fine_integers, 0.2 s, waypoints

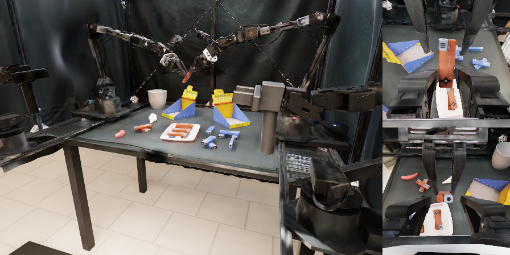R 3 -26 273, 0 82 -57, 100 0 0, 47. L 0 8 253, -1 -82 -57, -100 -3 5, 24. Camera -979 -378 350, 89 33 -32, 35 -94 0
325,-2601,27345,-16418,-16414,-8514,4672,-13,832,25348,16745,-15810,8251,2376

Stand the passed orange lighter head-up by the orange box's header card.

370,-2606,27329,-16490,-16365,-8550,384,-16,829,25337,16746,-15813,8249,0
